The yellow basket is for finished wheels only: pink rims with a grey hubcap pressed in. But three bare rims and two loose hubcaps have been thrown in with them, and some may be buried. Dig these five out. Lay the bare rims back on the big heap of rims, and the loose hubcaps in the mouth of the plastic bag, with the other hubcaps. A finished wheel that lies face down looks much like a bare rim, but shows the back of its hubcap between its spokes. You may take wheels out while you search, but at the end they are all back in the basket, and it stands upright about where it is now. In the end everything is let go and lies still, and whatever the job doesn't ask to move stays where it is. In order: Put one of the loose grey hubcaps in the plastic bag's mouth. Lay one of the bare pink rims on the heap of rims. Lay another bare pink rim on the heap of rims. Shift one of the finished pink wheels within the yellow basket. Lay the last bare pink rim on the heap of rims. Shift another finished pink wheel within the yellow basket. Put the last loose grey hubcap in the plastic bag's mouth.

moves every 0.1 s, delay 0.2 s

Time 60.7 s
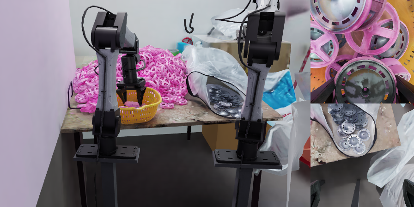C522 R595565533509590543599495490098 L482622544507600493596492474064

L481490494500526510500
L482490493499527511500
L482492491499527511500
L483493490499526510500
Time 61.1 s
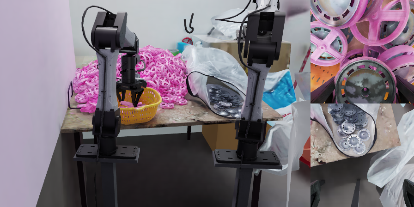C522 R595565533509590543599495490098 L477622542496600492586499449064

L484499489498521509500
L485504490499516507500
L485505495501510506500
L483503502506505505500
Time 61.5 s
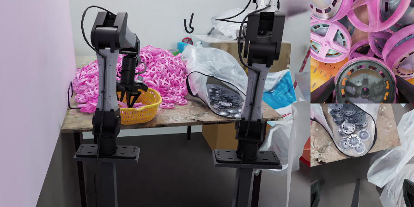C522 R595565533509590543599495490098 L474623539487599491572503431064

L486507506506502504500
L489514506505501504500
L492510507504500503500
L494505506503500502500
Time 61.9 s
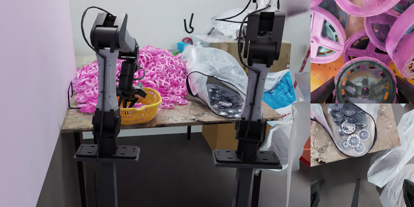C522 R595565533509590543599495490098 L471627536483598490567504426064

L495501506503499502514
L495501505502499502513
L495501504502499502508
L495500503
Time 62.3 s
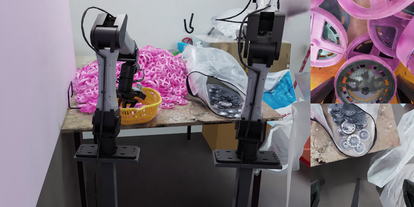C522 R595565533509590543599495490098 L470629537482598492567506426072

L495500503
L495500502
L496488503
L498477504
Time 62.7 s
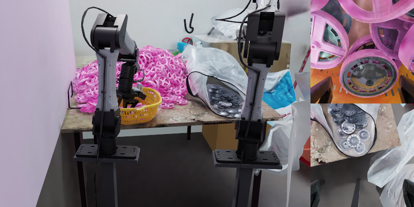C522 R595565533509590543599495490098 L470629537482598493567506426076

L504464508505494499500
L510455513509490495500
L515457513513485491500
L518460512515482488500
L520465512516481487500
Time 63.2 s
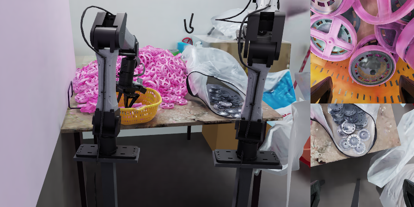C522 R595565533509590543599495490098 L472622540485599496570508429076

L521467514516480486500
L518466518517481487500
L514463522518482487500
L511461524519483488500
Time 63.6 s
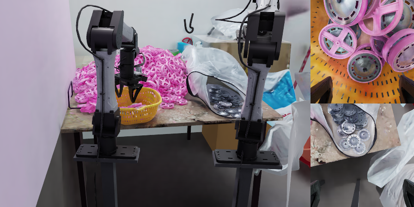C522 R595565533509590543599495490098 L476614542496600505581507441076

L509460524520484489500
L511468518517486490500
L512475513514488492500
L513481509511490493500
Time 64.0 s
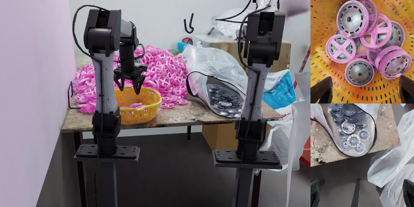C522 R595565533509590543599495490098 L480607545504598517588505453076

L510486507508493494500
L507492505505496496500
L504496506503498498500
L503500506
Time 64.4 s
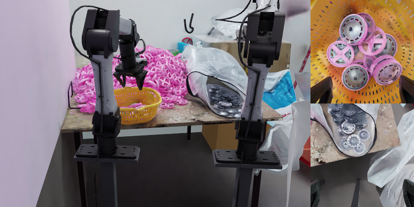C522 R595565533509590543599495490098 L482604547507597523592503460076

L502502506501500499500
L502503506
L502501506
L502497506503500500500
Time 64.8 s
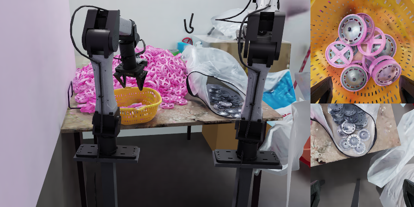C522 R595565533509590543599495490098 L482605547508597522592502460076

L502496506504500500500
L501496506504500500500
L501496506504500500500
L501496506504500500500
L501496505504500500500
L501496505503500500500
L501496505503500500500
L501495505504500500500
L501496505504500500500
L501496505503500500500
L501495505504500500500
L501495506504500500500
L501495506504500500500
L501495506504500500500
L501495506504499500500
L501495506504500500500
L501495505503500500500
L501496504503499500500
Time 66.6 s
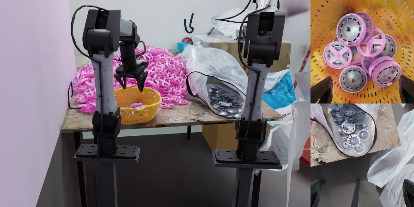C522 R595565533509590543599495490098 L482606547508597522592502460076

L501496504503499500500
L500496504503499500500
L500496504
L500496504
L500495504
L503499505500501496494
L505503506497502493494
L510508507493504488483
L512510509491506484486
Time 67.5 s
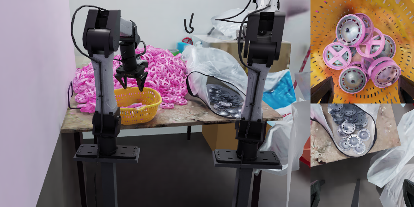C522 R595565533509590543599495490098 L483606547509597521591500459072

L515508510490507481477
L517507509490508479484
L520510507490508480481
L521514504491507481489
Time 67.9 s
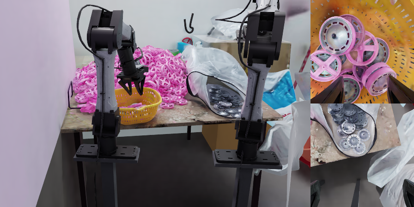C522 R595565533509590543599495490098 L485611549520597510589486457050

L516507502494505486494
L514506503498502491500
L512505505501499494500
L511507505502498496500
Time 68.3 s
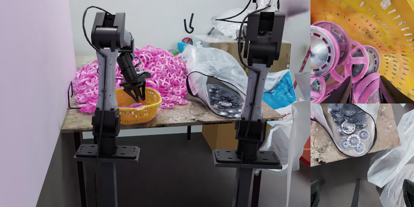C522 R595565533509590543599495490098 L490618550536593496582466454031

L510512503500498497500
L510511501
L509509502
L507508502500498498500
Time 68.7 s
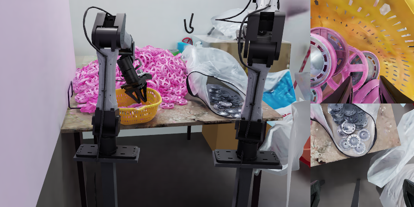C522 R595565533509590543599495490098 L492621550539592497581464453031

L507508502500497498500
L507509501499497498500
L507507501499497498500
L506504500500499498500
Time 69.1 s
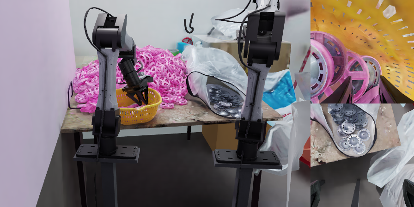C522 R595565533509590543599495490098 L493624550539592497581464453031

L505501499500501498500
L504499499
L504499500
L504499500
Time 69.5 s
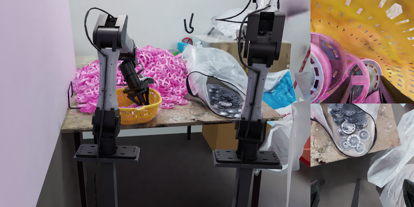C522 R595565533509590543599495490098 L494625550539592497581464454031

L504499500
L504499500
L504499500
L503499500
L502499500
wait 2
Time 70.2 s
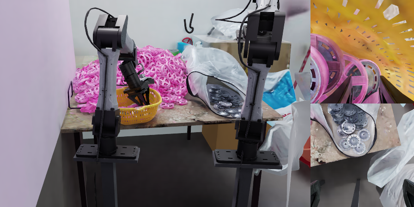C522 R595565533509590543599495490098 L494625550540592497581463454031

hold
L501499500500500500469
L501499500500500500469
L500499500500500500488
hold
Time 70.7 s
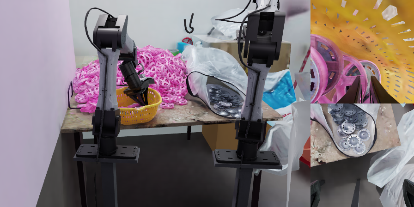C522 R595565533509590543599495490098 L495625550541591497580463453007

hold
hold
L502494496
L504488491
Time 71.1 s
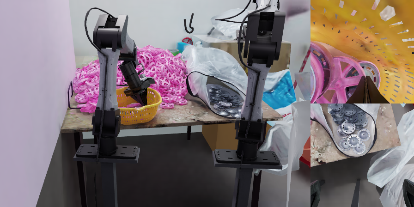C522 R595565533509590543599495490098 L495625550541591497580463453001

L506476487
L505465483
L499455488502498500499
L493451496503496500499
L490449502504496500499
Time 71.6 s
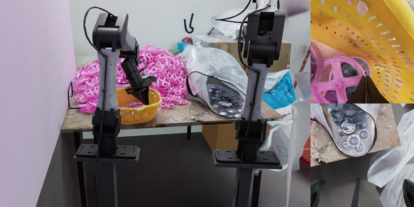C522 R595565533509590543599495490098 L497621547541591496579463452001

L488449503504496500499
L485448500503495500499
L484447496502496500499
L490465493500498500499
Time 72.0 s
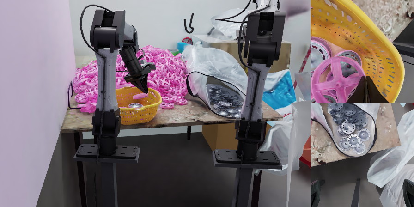C522 R595565533509590543599495490098 L495607548541591500580464452001

L495483490498500501499
L500497489497501501499
L501501492497501501499
L501504494
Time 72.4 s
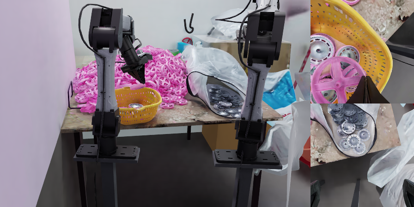C522 R595565533509590543599495490098 L493599548541591501581464453001

L502507494497501501499
L502509494497502501499
L502508496497501501499
L501506497
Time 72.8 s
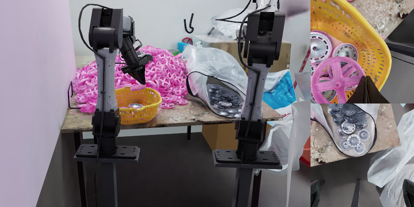C522 R595565533509590543599495490098 L493600547541591499580463453001

L500504498
L499503498
L499503498
L499502498
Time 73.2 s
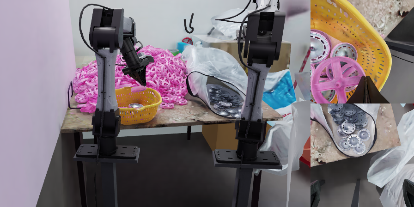C522 R595565533509590543599495490098 L494601547541591497580463453001

L499502499
L499502499
hold
hold
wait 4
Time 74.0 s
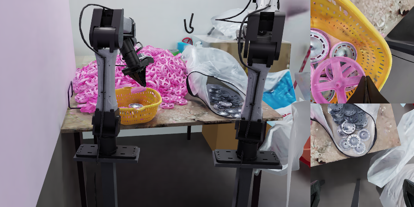C522 R595565533509590543599495490098 L494601546541591497580463453001

hold
L491494511502500501500
L482488522503499501500
L482487521504500501500
L476488526508499503500
L473491525511499505500
L471492531513499506500
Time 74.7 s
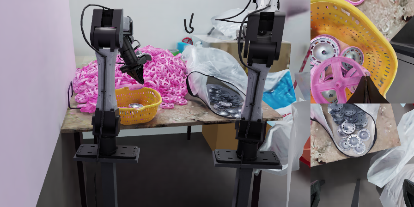C522 R595565533509590543599495490098 L491600552541591500581464453001

L467494538517498508500
L466495542519497508500
L468495541519498508500
L467494543520497508500
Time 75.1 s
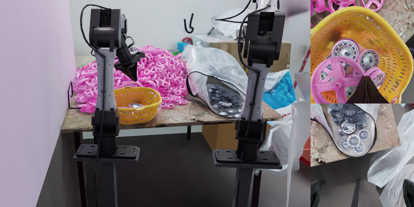C522 R595565533509590543599495490098 L483599558536593509583472452001

L466493545520498508500
L466493547521497508500
L464491548520498508500
L464487549519498508500
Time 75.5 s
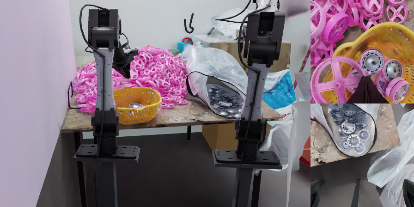C522 R595565533509590543599495490098 L474599568530592524586484452001

L463485550518498507500
L471485540515498506500
L472484538514499506500
L471483539513499506500
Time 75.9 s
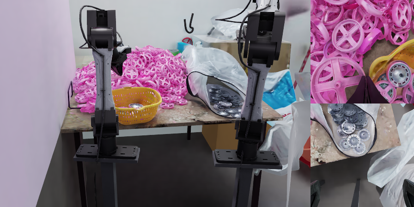C522 R595565533509590543599495490098 L466599578525590536588494453001

L466480545514499506500
L470483537512498505500
L470485535511498505500
L470485535511499505500
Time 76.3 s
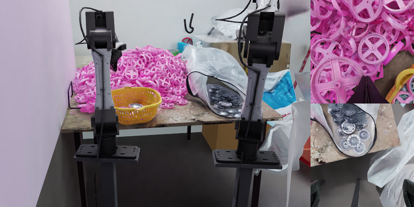C522 R595565533509590543599495490098 L458597590521586546589502454001

L465483542512499505500
L471486533510499504500
L473497530508499504500
L475507529507500503500
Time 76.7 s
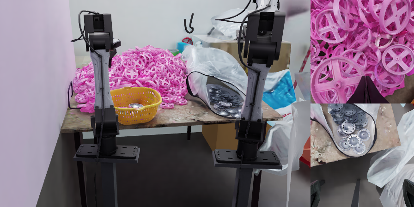C522 R595565533509590543599495490098 L450595599518584552589508456001

L474511532507500503500
L474519531507500502500
L476522527507500502500
L483513523508500502500
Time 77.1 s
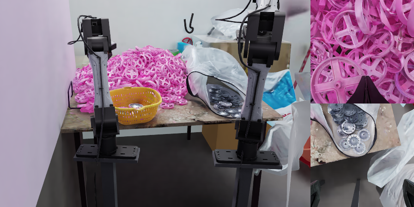C522 R595565533509590543599495490098 L444601606516583553590510457001

L483504517509500502500
L482499511510499502500
L489510509507500501500
L498518509505501500500
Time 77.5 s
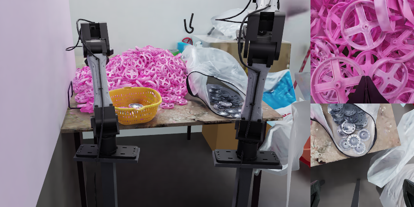C522 R595565533509590543599495490098 L440608610515582555590512457001

L501507512505502501500
L500500512506502501500
L499496511506501501516
L499496509505501501516
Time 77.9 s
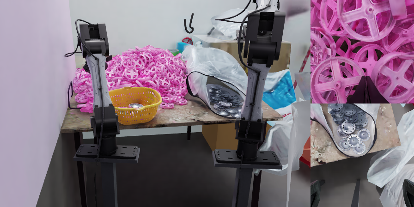C522 R595565533509590543599495490098 L439615609515582555590512458001

L500496508504501500511
L500496507504501500500
L500496507503501500500
L500496507503501500500
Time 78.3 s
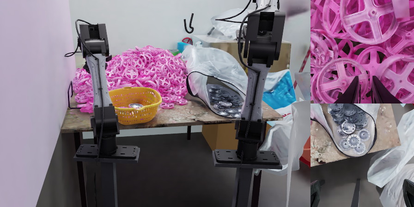C522 R595565533509590543599495490098 L438615610514582556590513458015

L499486502503501500500
L498476497503501500500
L505472485501504501514
L512467473498506502514
L517466467496507502508
L526473461494509502521
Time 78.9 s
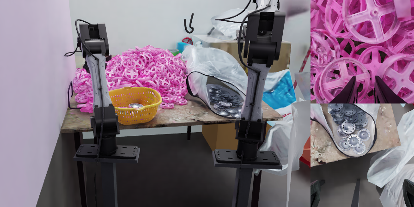C522 R595565533509590543599495490098 L438614609513582556590514458025

L527479462494510503521
L527486458493511504511
L517486471496508504500
L516485472496508505518
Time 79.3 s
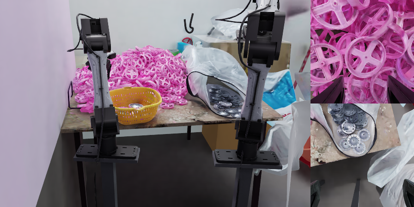C522 R595565533509590543599495490098 L445609598517586547586510449049

L516485470496508506518
L521486462494509506510
L516485471496507505500
L515484471497507505511
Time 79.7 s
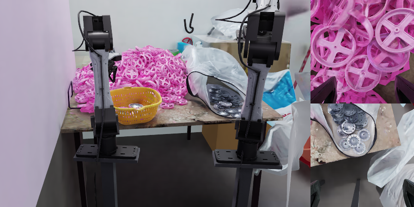C522 R595565533509590543599495490098 L452609588519590538581508441067

L515486469496507506511
L520488460494507506506
L515486471497506505500
L515485471497505504500
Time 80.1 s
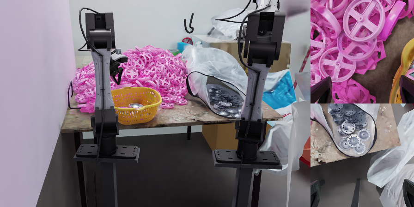C522 R595565533509590543599495490098 L458608579518593531576506435078

L515486469497505504500
L519488461495506505500
L515487470497505504500
L513484470498503504500
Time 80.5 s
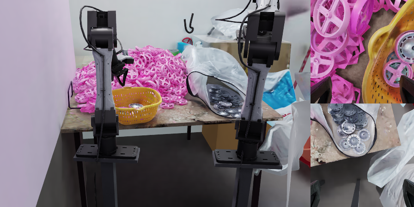C522 R595565533509590543599495490098 L464607570517595525571505430078

L510483467498502505500
L510482462497501506500
L509482467498501505500
L507484472498500505500
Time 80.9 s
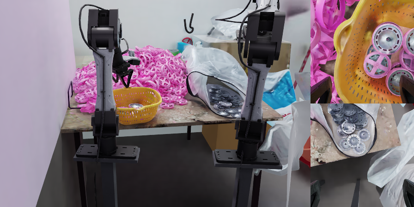C522 R595565533509590543599495490098 L470605560515597520566505425078

L505489475497499504500
L505491477497498504500
L504492480498498503500
L501491485499498503500
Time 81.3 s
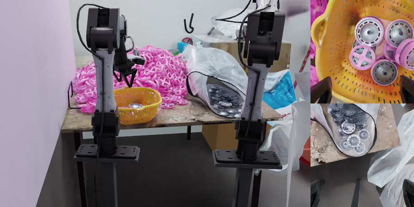C522 R595565533509590543599495490098 L474602552512598516564505423078

L500494491500499501500
L500497497
L501499500500500499500
L503500502
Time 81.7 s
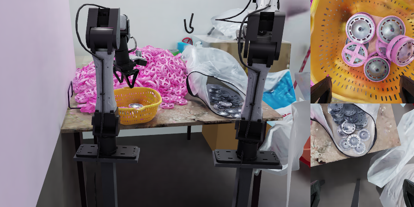C522 R595565533509590543599495490098 L475602549511598514563504423078

L504501504501502498500
L504502504
L504502503
L503500502
L503500501
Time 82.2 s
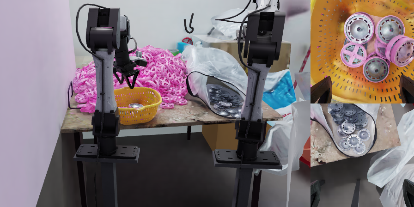C522 R595565533509590543599495490098 L476602549512598513563503422078

L502500501
L502500501
L502499501
L502499501
L502499501
L502499501
L502499501
L502499501
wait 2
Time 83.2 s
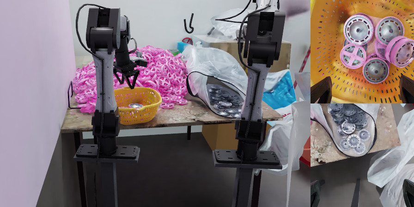C522 R595565533509590543599495490098 L476603549512598513563503422078

hold
hold
L497509503499497504500
L494518505497493508500
L489532507495490513500
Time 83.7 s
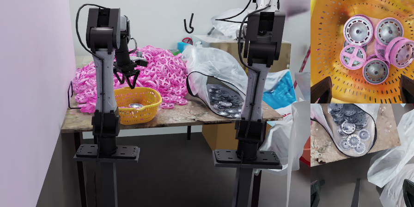C522 R595565533509590543599495490098 L477603549513598514562503422078

L484541508495486516500
L484533507497487515500
L485532508499489512500
L486533509501491510500
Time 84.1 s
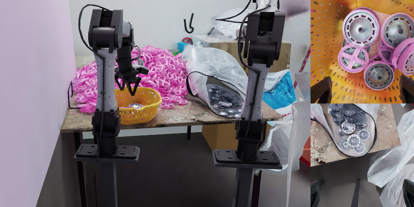C522 R595565533509590543599495490098 L476612550503600508566504425078

L482536508501491508500
L479534506502490508500
L480524508503491507500
L486517508503494504500
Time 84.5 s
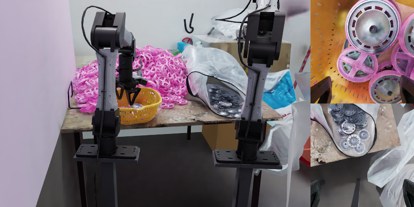C522 R595565533509590543599495490098 L474622552496600507570507428078

L491515508503497501500
L494512504
L493512501
L493511502500497501500
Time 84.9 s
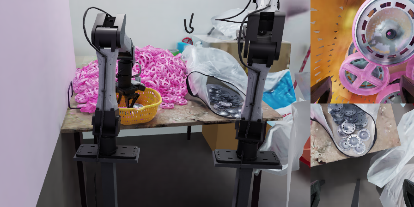C522 R595565533509590543599495490098 L472629553494599509572511431078

L492512501499497501500
L492510500499497501500
L496507499499498501500
L500504499500500501500
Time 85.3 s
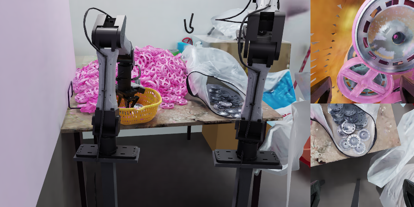C522 R595565533509590543599495490098 L471632554494599509572511432078

L503503498
L503503498499501501500
L502502498
L500502498
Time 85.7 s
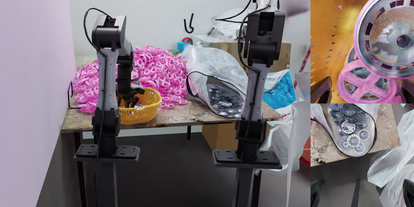C522 R595565533509590543599495490098 L471633554494599509572511431078

L498502498
L498502499
L497502498
L498502498
L498502498
L498502498
L498502498
L498502498
L498502498
L498501499
L498501499
L498500500
L498500500
